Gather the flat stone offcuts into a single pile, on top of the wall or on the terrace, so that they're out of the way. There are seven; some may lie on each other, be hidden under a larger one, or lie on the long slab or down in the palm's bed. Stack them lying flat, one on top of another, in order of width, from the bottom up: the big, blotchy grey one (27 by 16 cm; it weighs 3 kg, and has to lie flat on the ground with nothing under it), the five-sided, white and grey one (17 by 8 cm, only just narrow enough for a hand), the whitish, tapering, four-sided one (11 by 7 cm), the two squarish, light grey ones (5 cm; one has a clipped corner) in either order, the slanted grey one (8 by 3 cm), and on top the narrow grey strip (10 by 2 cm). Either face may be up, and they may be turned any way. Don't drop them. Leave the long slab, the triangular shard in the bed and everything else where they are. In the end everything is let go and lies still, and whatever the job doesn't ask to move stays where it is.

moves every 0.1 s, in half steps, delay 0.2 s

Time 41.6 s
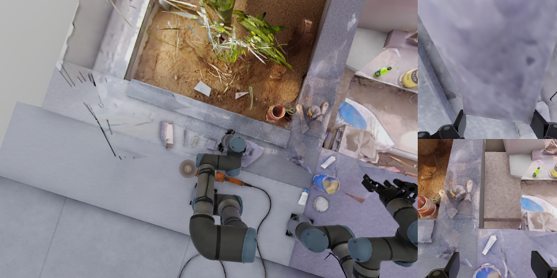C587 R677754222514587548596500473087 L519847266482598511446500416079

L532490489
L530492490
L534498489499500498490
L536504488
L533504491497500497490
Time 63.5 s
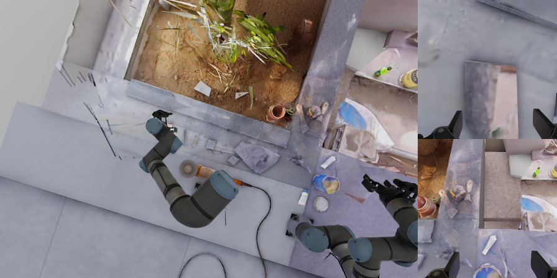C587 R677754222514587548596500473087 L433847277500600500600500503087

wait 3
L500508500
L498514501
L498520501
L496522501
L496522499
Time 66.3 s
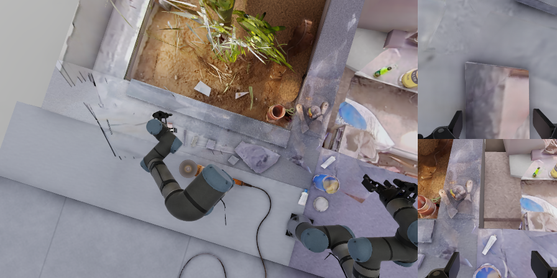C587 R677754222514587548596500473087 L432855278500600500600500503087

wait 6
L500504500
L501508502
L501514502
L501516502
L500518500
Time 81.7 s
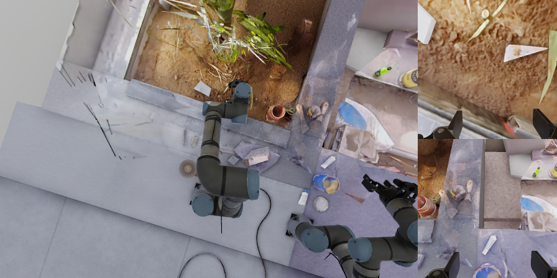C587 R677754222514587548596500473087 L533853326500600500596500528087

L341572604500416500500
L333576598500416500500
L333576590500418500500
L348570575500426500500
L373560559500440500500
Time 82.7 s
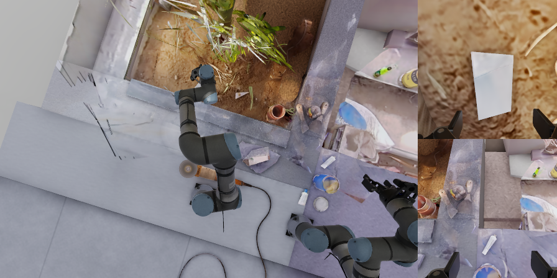C587 R677754222514587548596500473087 L493871350500600500554500584087

L496504501
hold
hold
hold
hold
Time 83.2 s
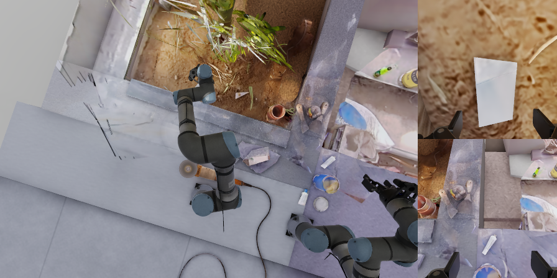C587 R677754222514587548596500473087 L492871350500600500553500585087

hold
L499510502
L493520504500504500500
L489532507
L487538507500506500500
L489544507
L491540506
L495542503
L497540503
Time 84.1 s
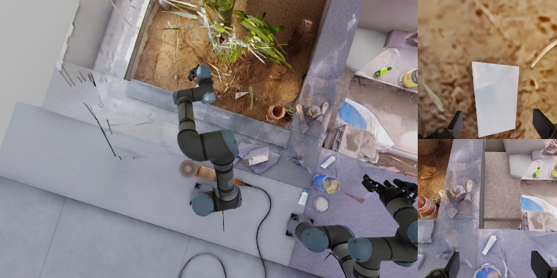C587 R677754222514587548596500473087 L490877351500600500555500584087

L498536501
L498532501
L498522501
L500516500
L499508498500500500460
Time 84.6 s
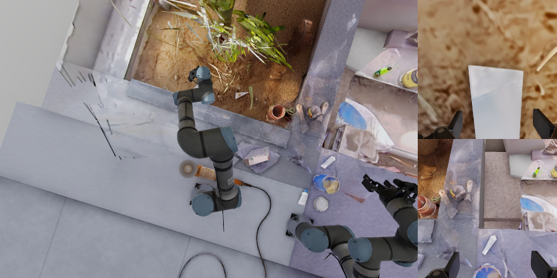C587 R677754222514587548596500473087 L490882352500600500555500583087

L499504498500500500460
L499502498500500500460
hold
L499502498500500500460
L500500500500500500460
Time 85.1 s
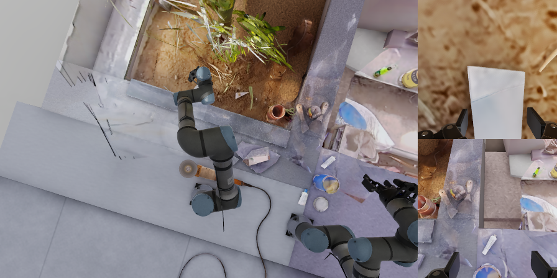C587 R677754222514587548596500473087 L490883352500600500555500583061

L500500500500500500460
L500500500500500500460
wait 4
L500488500
L500476500
L500476500
L500464500
L499458502
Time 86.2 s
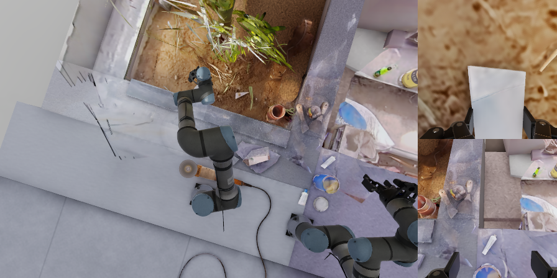C587 R677754222514587548596500473087 L490882351500600500555500583061

L499454502
L499448502
L499446504
L501446502
L501446502
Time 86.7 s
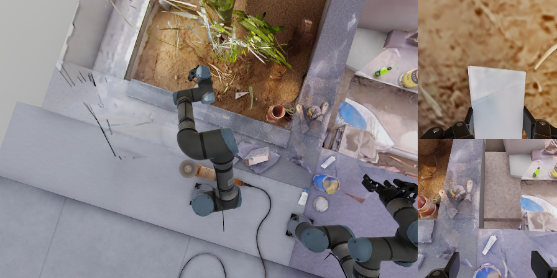C587 R677754222514587548596500473087 L490876351500600500555500583061

L501444502
L501444502
L499444504
L499454504
L499454504
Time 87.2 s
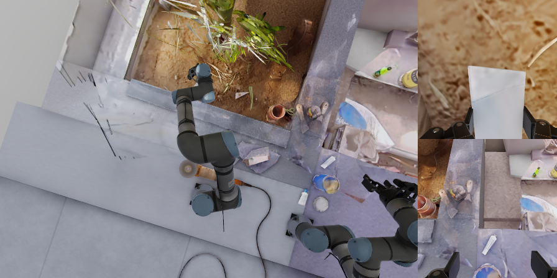C587 R677754222514587548596500473087 L490869351500600500555500583061

L501452502
L501448502
L501446502
L501452502
L501462502
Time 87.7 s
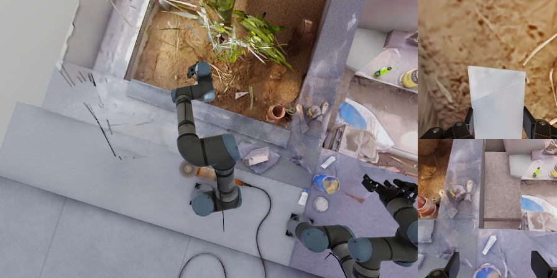C587 R677754222514587548596500473087 L490863351500600500555500583061

L501474502
L501482502
L501488502
L501492502
L501494502
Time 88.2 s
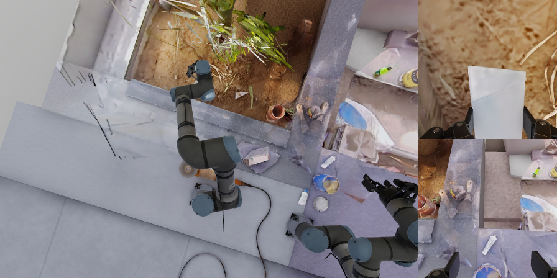C587 R677754222514587548596500473087 L490859351500600500555500583061

L501496502
hold
hold
hold
hold
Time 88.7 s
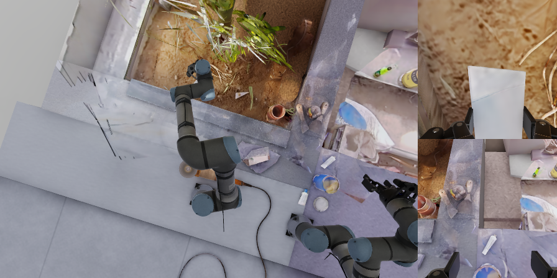C587 R677754222514587548596500473087 L490858352500600500555500583061

hold
L506500498500504500490
L522494490500512500490
L548484477500524500490
L580474460500538500490
L613464441500554500490
L643454421500570500490
L667446398500584500490
L686442374500598500490
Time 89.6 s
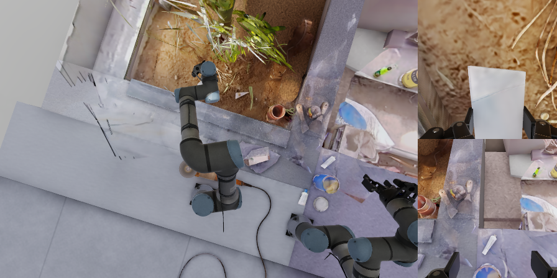C587 R677754222514587548596500473087 L501854346500600500569500572061

L698438350500608500490
L652454377500586500490
L653454360500592500490
L655456341500600500490
L665454311500614500490
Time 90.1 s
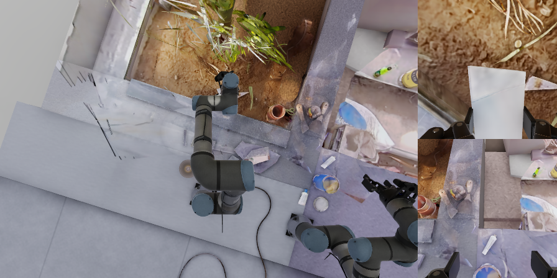C587 R677754222514587548596500473087 L527846328500600500595500531061

L630464343500592500490
L628466326500598500490
L620470311500604500490
L619472286500614500490
L613474269500622500490
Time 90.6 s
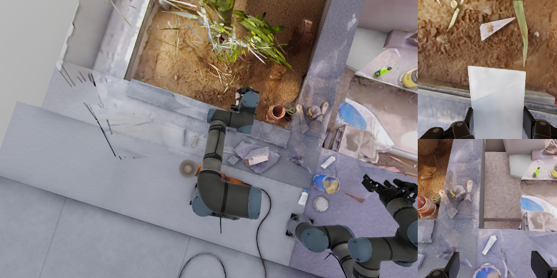C587 R677754222514587548596500473087 L549840303500600500598500479061

L582482319500596500490
L570488318500594500490
L558492319500592500490
L550496313500596500490
L540500314500596500490
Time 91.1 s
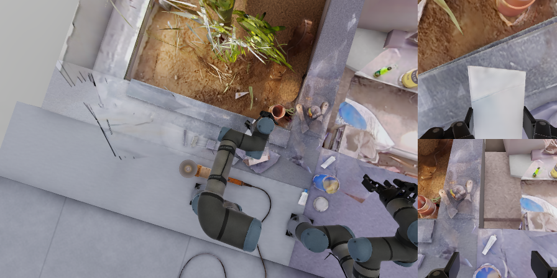C587 R677754222514587548596500473087 L563836273500600500573500431061

L531502326500588500490
L520504350500578500490
L513506379500562500490
L506506412500546500490
L504504443500530500490
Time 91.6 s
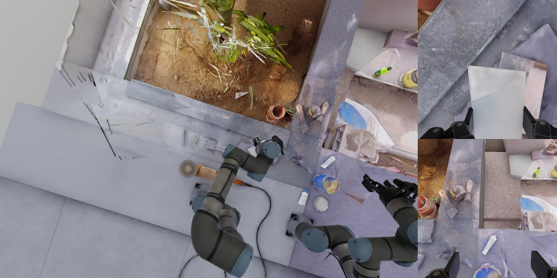C587 R677754222514587548596500473087 L569836247500600500534500406061

L501504467500516500490
L500502484500508500490
L500502492
L499502496
hold
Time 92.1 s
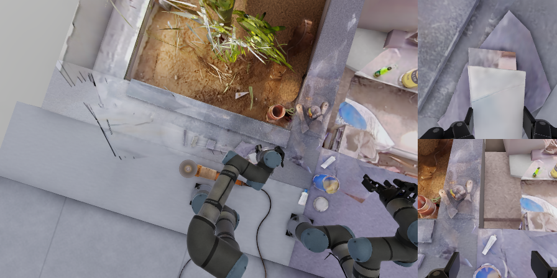C587 R677754222514587548596500473087 L569837240500600500523500403061

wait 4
L500512500
L500524500
L500528500
L500536500
L500540500
L500538500
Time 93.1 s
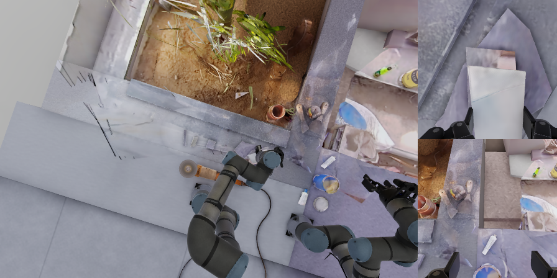C587 R677754222514587548596500473087 L569839240500600500522500403061

L500538500
L500536500
L500530500
L500524500
L500520500
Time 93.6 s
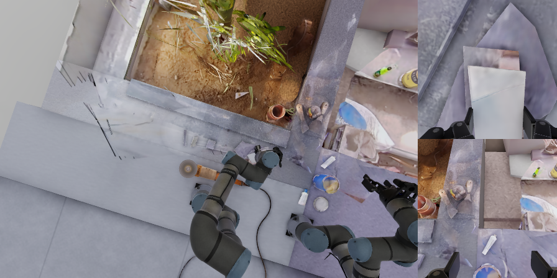C587 R677754222514587548596500473087 L569845240500600500522500403061

L500518500
L500514500
L500510500
L499506498498500501522
L499504498498500501522
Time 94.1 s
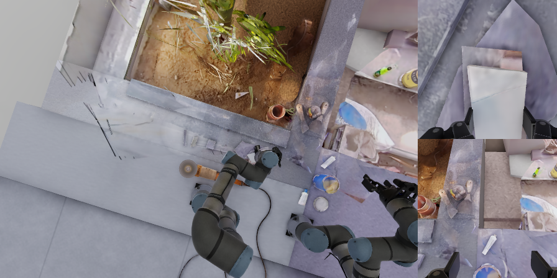C587 R677754222514587548596500473087 L569847240500600500522500403061

L499504498498500501522
L498502499498500501522
L498502499498500501521
L498502501500500500505
hold
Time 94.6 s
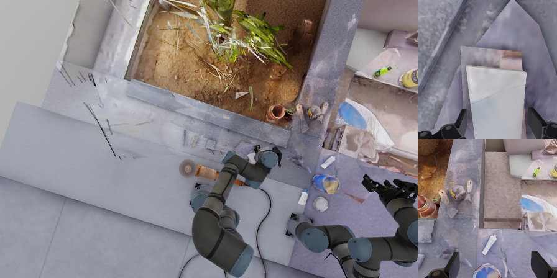C587 R677754222514587548596500473087 L569847240500600500522500402083

hold
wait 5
L500486500
L500474500
L500470500
L502462499
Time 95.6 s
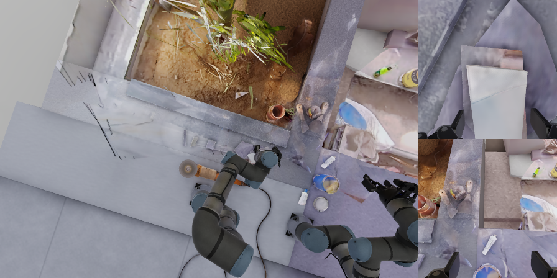C587 R677754222514587548596500473087 L569847240500600500522500403083

L502458499
L502454499
L502458499
L500468500
L500478500
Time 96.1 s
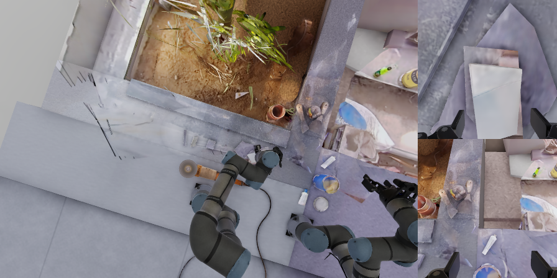C587 R677754222514587548596500473087 L569842240500600500522500403083

L500486500
L500492500
L502496501
L502496501
L500498500
